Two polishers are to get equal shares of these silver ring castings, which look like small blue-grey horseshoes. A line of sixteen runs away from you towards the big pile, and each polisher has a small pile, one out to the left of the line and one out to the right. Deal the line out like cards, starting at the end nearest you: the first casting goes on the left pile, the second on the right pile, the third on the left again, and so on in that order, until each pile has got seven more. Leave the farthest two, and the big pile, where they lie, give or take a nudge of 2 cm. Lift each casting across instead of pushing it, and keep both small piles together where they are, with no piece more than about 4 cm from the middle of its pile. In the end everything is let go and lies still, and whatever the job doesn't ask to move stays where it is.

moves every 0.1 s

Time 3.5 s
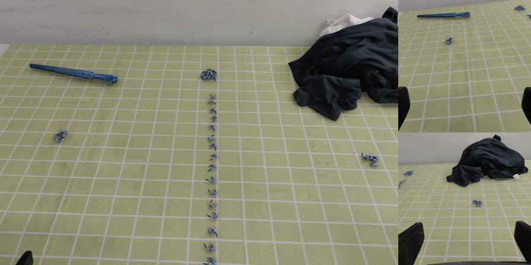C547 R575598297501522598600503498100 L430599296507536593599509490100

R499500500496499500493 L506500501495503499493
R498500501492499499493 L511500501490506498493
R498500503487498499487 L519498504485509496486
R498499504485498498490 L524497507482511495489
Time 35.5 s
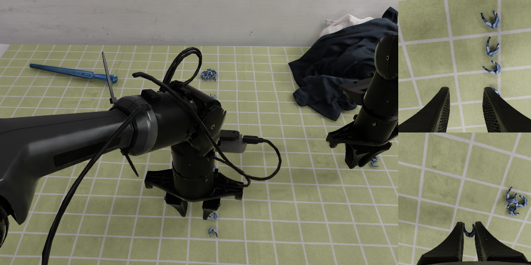C547 R570624347501600498598499520012 L495624321502600498599498485029

R515497509 L515504490499497502500
R513497507 L512504492
R511496506 L510503494500499502500
R509496505 L508502495
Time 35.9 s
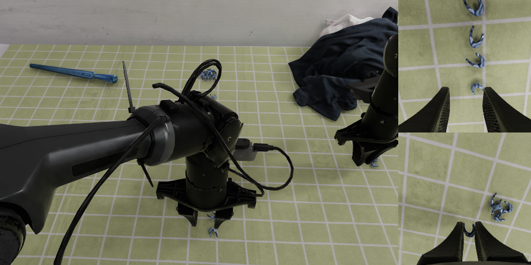C547 R574625349501600498598499521012 L499625318501600497599499488029

R508496505 L507502496500499501500
R507496505 L507502497
R508496505 L507502497500499501500
R507496504 L507502497
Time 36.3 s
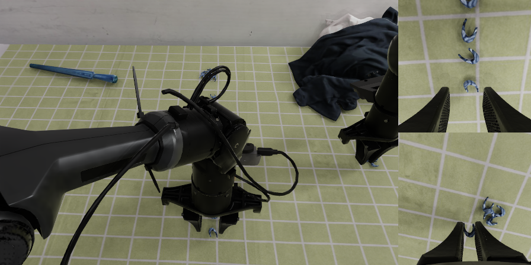C547 R576626350501600498598499521012 L501627316501600496599499490029

R505495503 L505501499
R502494501 L503500500
R501494501 L502499501
R501493501 L502499501
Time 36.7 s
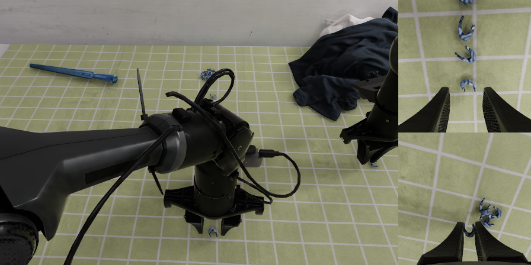C547 R577626351501600498598499521012 L501627316500600496600499491029

R501493501 L501499501
R501495500
R500496500
R500497500
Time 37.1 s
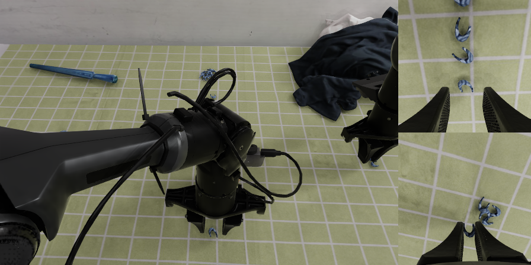C547 R577625351501600498598500521012 L502627316501600496600499490029

R500497501
R500498501
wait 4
R501501501 L500505499
R503504502 L500511499
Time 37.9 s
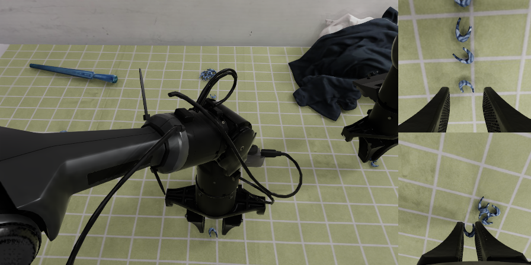C547 R577625351501600498598500521012 L502627316500600496599500490029

R504506502 L500514499
R504507503 L499516498
R503509502 L499514498
R502510502500501499490 L499512499
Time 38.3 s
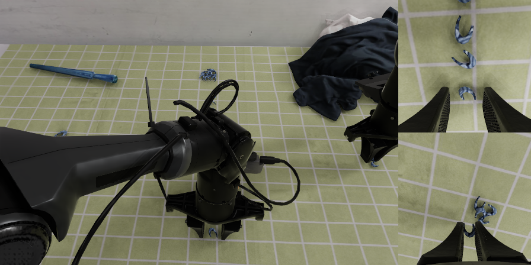C547 R578625351501600498598500521012 L501631316499600496599500490029

R501510502 L500508499
R501510502 L500506499
R500510501 L499505499
R500509500 L499505499
